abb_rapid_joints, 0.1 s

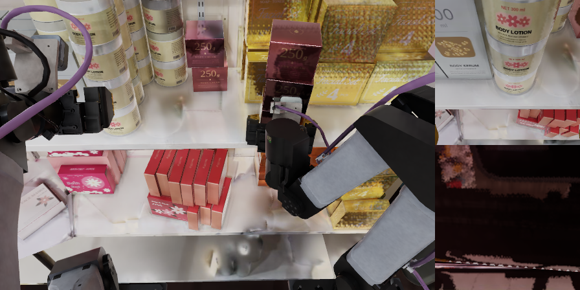R joints 33 90 17 62 42 5, 347 -129 30, 98 -17 -14, -17 -99 3, 91. L joints 19 39 57 -51 15 10, 227 252 185, 84 1 -54, 1 -100 0, 92. Camera -152 23 498, 67 -1 -74, -2 -100 0
T_ROB_R: MoveAbsJ [33.0,89.6,16.9,62.0,42.0,5.3], vmax, fine, tool0;
T_ROB_R: g_MoveTo 91.2;
T_ROB_L: MoveAbsJ [18.7,39.3,56.6,-51.3,15.0,10.1], vmax, fine, tool0;
T_ROB_L: g_MoveTo 92.1;

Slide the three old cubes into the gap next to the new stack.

T_ROB_R: MoveAbsJ [43.3,92.1,24.3,66.8,50.5,8.9], vmax, fine, tool0;
T_ROB_R: g_MoveTo 70.0;
T_ROB_L: MoveAbsJ [18.3,38.8,56.3,-51.3,15.2,9.9], vmax, fine, tool0;
T_ROB_L: g_MoveTo 93.0;
